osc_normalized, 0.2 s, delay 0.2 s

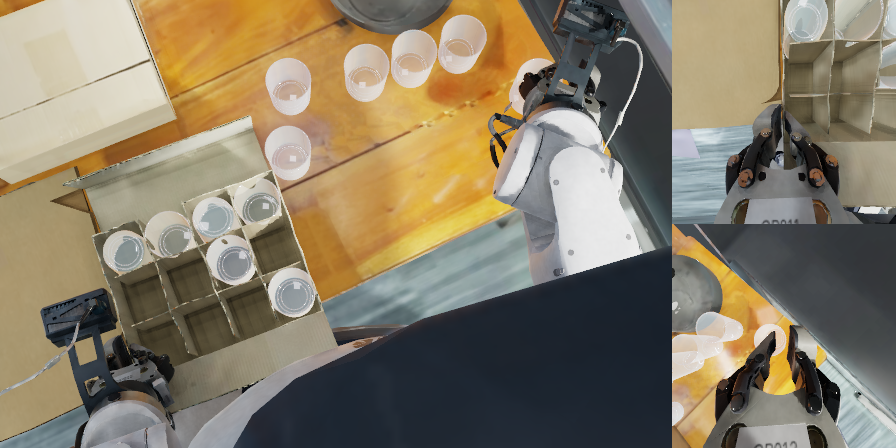R 442 -235 101, 64 -28 -71, -43 -90 -3, 15. L 171 271 72, 51 15 -85, 28 -96 0, 2. Camera 114 49 1115, 17 -1 -98, -8 -100 0

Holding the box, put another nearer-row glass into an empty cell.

[0.002, -0.007, -0.109, 0.005, 0.000, -0.005, 0.74, 0.000, 0.000, 0.000, 0.000, 0.000, 0.000, 1.00]
